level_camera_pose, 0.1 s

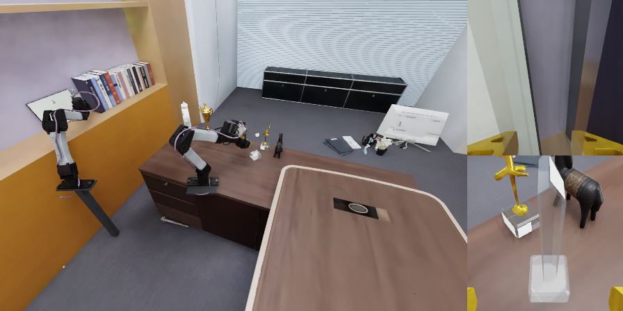R 79 733 1042, 77 45 44, 50 -1 -87, 77. L -1192 616 1385, -65 -4 76, 76 -2 65, 31. Camera 908, 0 64 77, 100 1 0
R520683510577545544550499413077 L202654596435496576576498565031

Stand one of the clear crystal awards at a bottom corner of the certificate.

R521682511579543543548499412078 L200660598434500575575500566024
